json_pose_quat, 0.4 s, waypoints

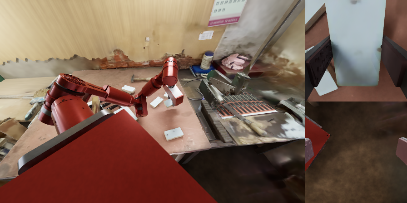R 369 -404 144, 22 4 -97, 61 -79 10, 94. L 492 265 84, 29 2 -96, -36 -93 -13, 49. Base. Head 46 47. Camera 95 42 559, 48 48 -74, 71 -70 1
{"right": {"position": [0.369, -0.404, 0.144], "rotation": [0.016, 0.938, 0.327, 0.112], "gripper": 0.094}, "left": {"position": [0.492, 0.265, 0.084], "rotation": [0.038, -0.971, 0.189, -0.139], "gripper": 0.049}, "base": [0.000, 0.000, 0.000], "head": [0.798, 0.820]}

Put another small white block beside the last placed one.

{"right": {"position": [0.369, -0.403, 0.145], "rotation": [0.016, 0.939, 0.326, 0.111]}, "left": {"position": [0.485, 0.243, 0.084], "rotation": [-0.013, -0.857, 0.500, -0.124], "gripper": 0.007}, "head": [0.796, 0.817]}
